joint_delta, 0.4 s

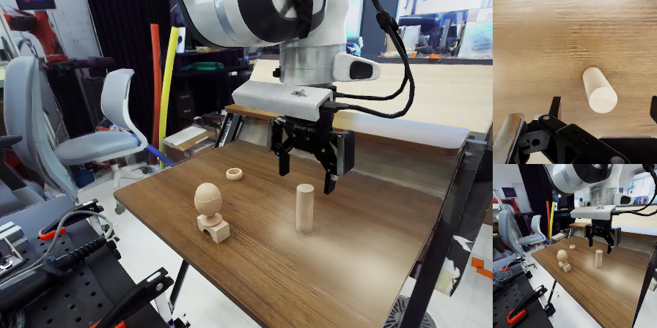R joints -21 37 7 -105 -7 142 -10, 620 -156 100, -2 1 -100, 1 100 1, 88. Camera 286 -385 334, 60 67 -43, 72 -69 -7

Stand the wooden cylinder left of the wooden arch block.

R503518495493493538503499
